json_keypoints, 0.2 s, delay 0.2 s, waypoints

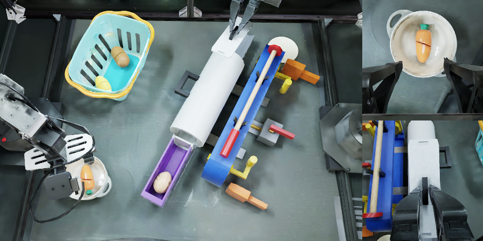R 215 -108 218, -66 33 -67, 46 89 -1, 9. L -114 281 102, -14 -5 -99, -32 95 0, 58. Camera -280 9 855, 36 2 -93, 2 -100 -1
{"right": {"points": [294.6, -147.7, 298.9, 208.7, -120.5, 218.4, 221.9, -94.9, 218.1]}, "left": {"points": [-97.6, 286.8, 220.7, -126.5, 318.1, 101.8, -101.2, 243.9, 102.0]}}

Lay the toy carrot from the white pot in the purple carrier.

{"right": {"points": [293.9, -147.6, 298.5, 209.9, -116.5, 218.1, 219.1, -98.7, 217.9]}, "left": {"points": [-98.8, 286.0, 201.2, -127.2, 318.2, 82.7, -102.0, 245.2, 82.0]}}
